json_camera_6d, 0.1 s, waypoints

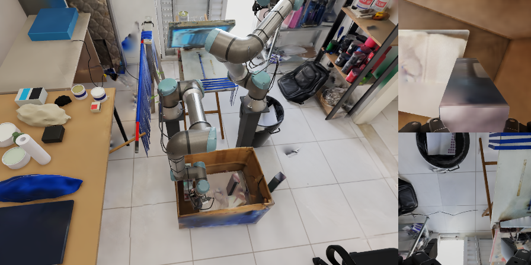R 395 -745 1442, -4 16 99, -100 8 -5, 88. L -12 436 1630, -13 38 92, -92 29 -25, 64. Camera 1119, 0 -61 -79
{"right": {"position": [0.395, -0.745, 1.442], "rotation": [0.082, 0.985, -0.153, -0.996, 0.075, -0.051], "gripper": 0.088}, "left": {"position": [-0.012, 0.436, 1.630], "rotation": [0.364, 0.877, -0.314, -0.923, 0.294, -0.250], "gripper": 0.064}}

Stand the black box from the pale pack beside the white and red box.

{"right": {"position": [0.395, -0.745, 1.442], "rotation": [0.082, 0.985, -0.153, -0.996, 0.076, -0.051], "gripper": 0.088}, "left": {"position": [-0.066, 0.455, 1.626], "rotation": [0.109, 0.929, -0.355, -0.992, 0.078, -0.100], "gripper": 0.025}}
